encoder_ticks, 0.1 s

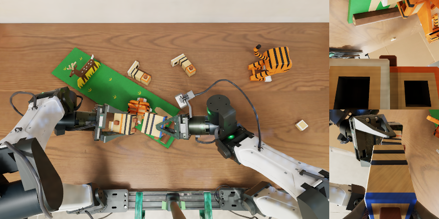R joints 33 83 29 30 -53 49, 219 40 183, 6 97 -25, 37 -25 -89, 31. L joints 13 94 53 -71 63 -39, 236 159 155, 5 -90 -43, 91 -13 38, 63. Camera 65 33 784, 33 -1 -95, -1 -100 0
2427,2987,2381,2388,1442,2601,31,2201,3121,2651,1238,2761,1601,63

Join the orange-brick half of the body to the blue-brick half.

2427,3004,2384,2384,1429,2600,0,2202,3128,2669,1238,2785,1599,23
